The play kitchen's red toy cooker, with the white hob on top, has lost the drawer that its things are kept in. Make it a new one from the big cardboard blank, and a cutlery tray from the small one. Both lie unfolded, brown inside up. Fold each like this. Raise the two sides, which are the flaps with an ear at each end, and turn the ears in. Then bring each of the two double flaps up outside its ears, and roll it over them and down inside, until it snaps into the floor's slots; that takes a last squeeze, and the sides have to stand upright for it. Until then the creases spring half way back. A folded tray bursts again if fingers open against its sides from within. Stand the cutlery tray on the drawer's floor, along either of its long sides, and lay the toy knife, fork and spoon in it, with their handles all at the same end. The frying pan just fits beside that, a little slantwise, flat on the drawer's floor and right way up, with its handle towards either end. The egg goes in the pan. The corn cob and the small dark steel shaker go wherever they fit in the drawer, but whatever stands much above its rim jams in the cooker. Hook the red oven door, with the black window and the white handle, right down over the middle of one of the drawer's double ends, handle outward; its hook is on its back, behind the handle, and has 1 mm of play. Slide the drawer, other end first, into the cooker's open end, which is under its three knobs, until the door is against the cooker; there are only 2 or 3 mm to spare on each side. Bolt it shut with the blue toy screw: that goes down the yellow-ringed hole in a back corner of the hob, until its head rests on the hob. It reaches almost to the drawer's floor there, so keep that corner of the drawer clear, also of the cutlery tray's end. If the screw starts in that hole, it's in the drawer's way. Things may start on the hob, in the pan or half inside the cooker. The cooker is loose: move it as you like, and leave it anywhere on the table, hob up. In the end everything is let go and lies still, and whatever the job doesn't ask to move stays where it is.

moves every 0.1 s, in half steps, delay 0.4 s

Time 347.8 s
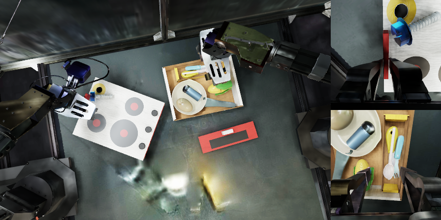C586 R534673294503600495474506596050 L438676263500600499405500532008

R505494474489402516500 L511496498504470501493
R502494490492386521500 L508498500504474501493
R499494494493382523500 L506498499504476501493
R496494497493382523500 L506498501502478500493
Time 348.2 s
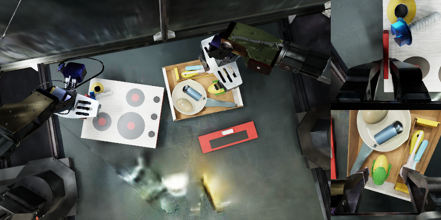C586 R537669285505598482454518587054 L440676262500600499401500511008

R496494499493382523500 L506498503502480500493
R502496478489418516500 L504498503502484500493
R507498463486458508500 L503498505504488501493
R510498457485478503500 L501498504504492501493
